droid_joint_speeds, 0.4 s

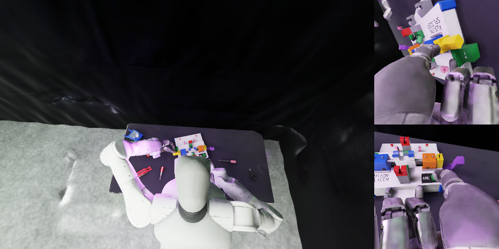R joints 13 -47 48 128 84 -44 37, 369 -85 133, 94 29 -19, 34 -61 72, 30, tips -40 -75 199, -37 -113 198, -18 -75 99, 1 -78 91, 19 -87 80. L joints 123 -37 -67 97 -19 -6 -5, 442 148 103, -24 -62 -75, 81 30 -50, 29, tips -44 77 197, -42 113 197, -17 75 101, 3 76 93, 21 82 84. Camera -86 36 1324, 53 2 -85, 8 -100 2

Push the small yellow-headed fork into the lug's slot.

[-0.09, -0.11, 0.02, 0.05, 0.36, 0.18, 0.04, 0.68, 0.000, 0.000, 0.000, 0.000, 0.000, 0.000, 0.000, 0.000, 0.000, 0.000, 0.000, 0.000, 0.000, 0.000, 0.000, 0.00, 0.00, 0.00, 0.00, 0.00, 0.00, 0.00, 0.68, 0.000, 0.000, 0.000, 0.000, 0.000, 0.000, 0.000, 0.000, 0.000, 0.000, 0.000, 0.000, 0.000, 0.000, 0.000]
